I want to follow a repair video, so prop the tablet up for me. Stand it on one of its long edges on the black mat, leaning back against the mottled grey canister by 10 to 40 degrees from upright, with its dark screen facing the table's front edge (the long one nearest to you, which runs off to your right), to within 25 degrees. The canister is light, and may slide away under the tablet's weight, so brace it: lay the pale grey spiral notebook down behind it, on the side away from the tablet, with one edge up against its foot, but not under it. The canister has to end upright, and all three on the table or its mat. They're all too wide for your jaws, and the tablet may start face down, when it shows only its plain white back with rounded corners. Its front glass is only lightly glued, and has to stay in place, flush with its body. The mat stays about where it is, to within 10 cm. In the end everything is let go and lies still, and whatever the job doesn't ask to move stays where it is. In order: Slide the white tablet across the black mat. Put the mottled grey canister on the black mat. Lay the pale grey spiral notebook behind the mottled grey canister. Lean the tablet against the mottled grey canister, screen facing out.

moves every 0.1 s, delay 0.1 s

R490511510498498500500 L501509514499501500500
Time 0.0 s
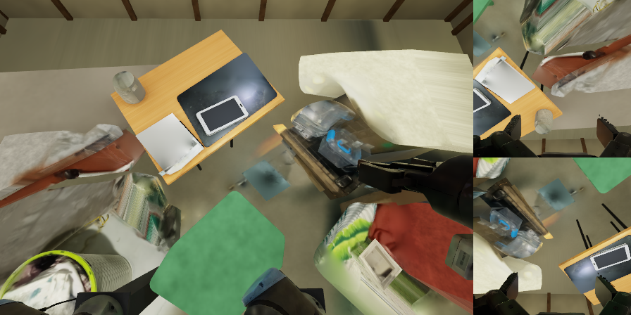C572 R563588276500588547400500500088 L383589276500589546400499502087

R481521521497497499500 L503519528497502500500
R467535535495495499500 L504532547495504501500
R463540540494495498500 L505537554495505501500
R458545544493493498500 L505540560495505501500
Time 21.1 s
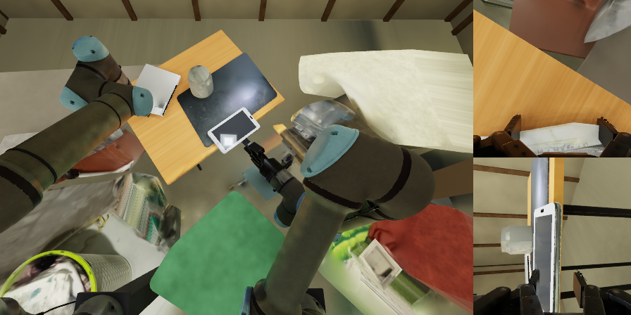C572 R509688325441525576516597480042 L403692363500600500410500544087

L496500523499513500500
L499500510500506500500
L499500505
hold
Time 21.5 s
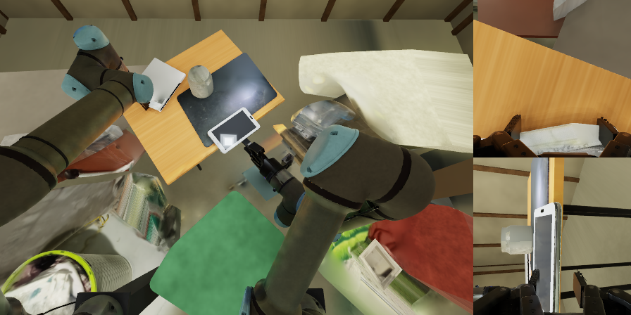C572 R509688325441525576516597480042 L401692370500600500418500557087

hold
hold
hold
hold
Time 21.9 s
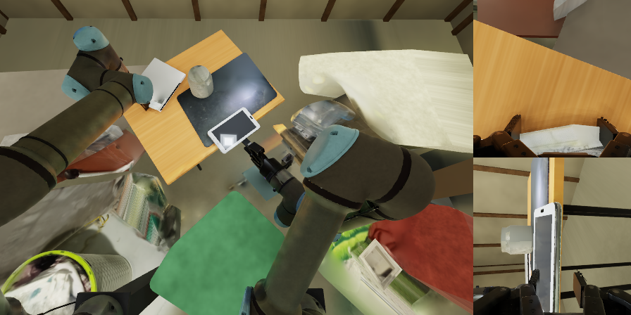C572 R509688325441525576516597480042 L401692370500600500418500557087

hold
hold
hold
hold
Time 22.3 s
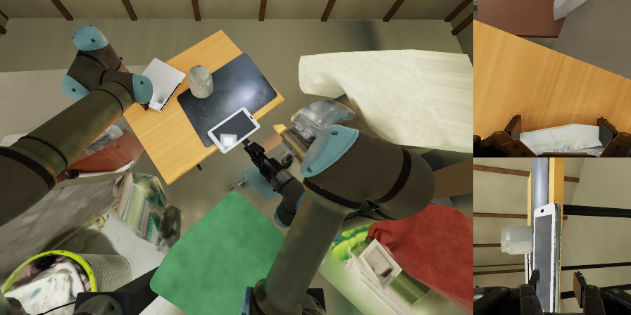C572 R509688325441525576516597480042 L401692370500600500418500557087

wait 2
L500500510500507500500
L499500519500513500500
L500501528500518500500
L501503527499518500500
L504503528500518500500
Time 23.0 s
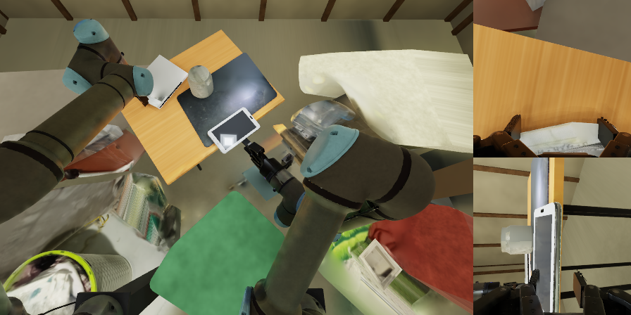C572 R509688325441525576516597480042 L401691378500600500429500571087

L506502527500517500500
L509503526500516501500
L512503526499516501500
L516503523500515500500
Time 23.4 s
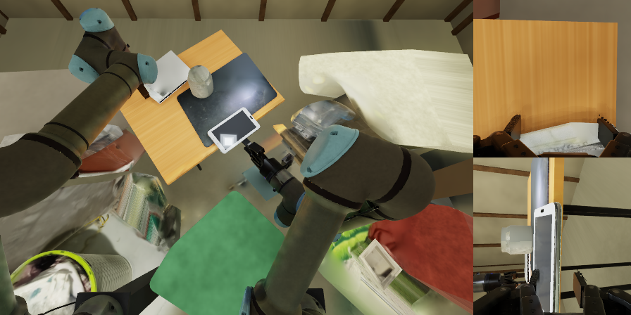C572 R509688325441525576516597480042 L404691388500600500445500584087

L518503521500513500500
L513503512500508500500
L507503505499503500500
L501503499
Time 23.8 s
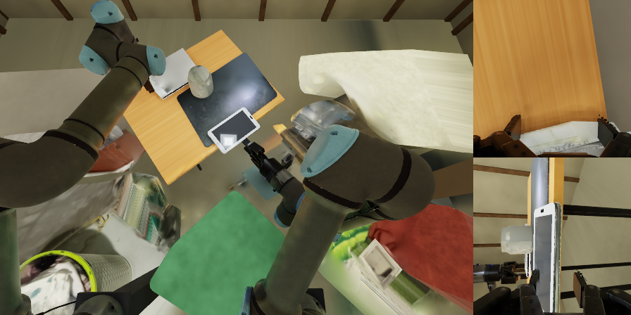C572 R509688325441525576516597480042 L408691393500600500455500589087

L501503499
L500504500
L500504500
L500503500
L500503499
L500503499
L500503499
L500503499
L500503499
L500503499
L500498499
L500493500
L495494501500495501500
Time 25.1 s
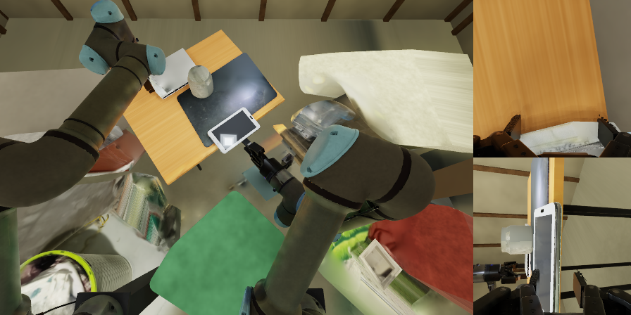C572 R509688325441525576516597480042 L409691393500600499455501589087

L491495504500490501500
L490501503500490501500
L493505503500494500500
L497509501
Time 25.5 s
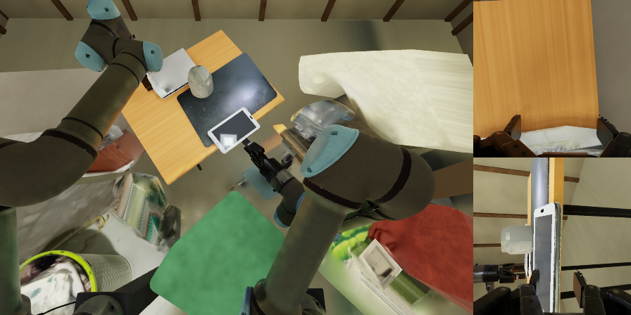C572 R509688325441525576516597480042 L406689394499600499447500585087

L498510500
L500507499
L500504499
hold
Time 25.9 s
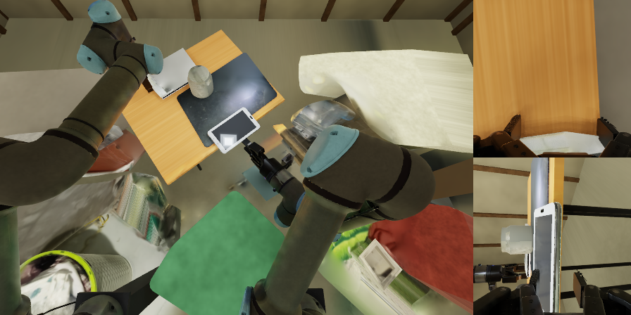C572 R509688325441525576516597480042 L406692394499600500446500584087

hold
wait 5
R495502509 L504501503
R490504518500501500500 L508501506
R486503521 L510500511500502499500
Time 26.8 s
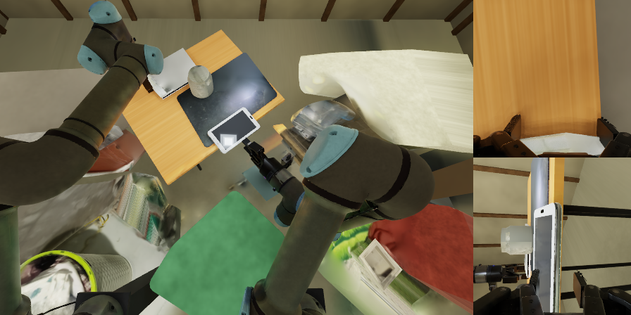C572 R508689328441525577516597480042 L406693395499600499446500584087

R487502517 L508499513500505499500
R488501514 L507499513500507499500
R488500515 L507499512500508500500
R492496509 L509498511501506500500
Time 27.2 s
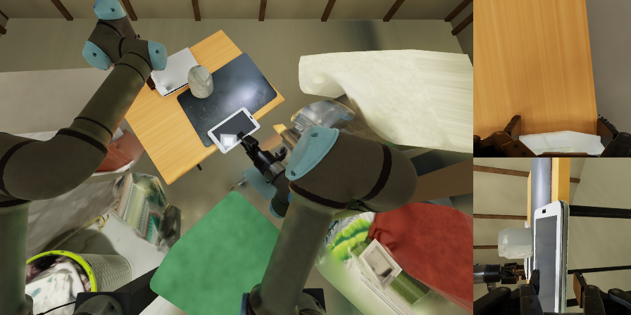C572 R504689334441526577515597480042 L409693398500600499451501587087

R496492504 L510499511501505500500
R500487500500500500493 L511499508
R501486499500500500493 L513499507
R501484499500500500485 L514499503500498500500
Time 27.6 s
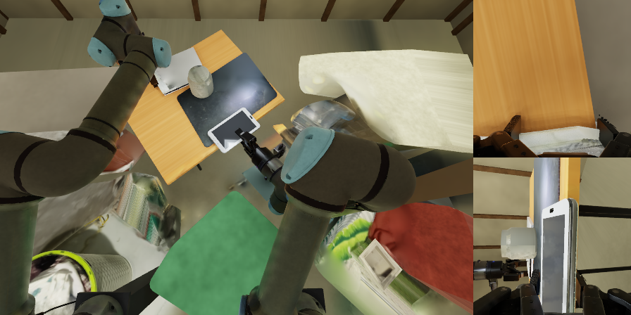C572 R503686335441526577515597480035 L413692402500600499455501590087

R501484498500500500491 L515499502500496500500
R500489499500500500492 L514499500500494500500
R500495499 L515498500500494500500
R500499500500500500474 L514498499500493500500
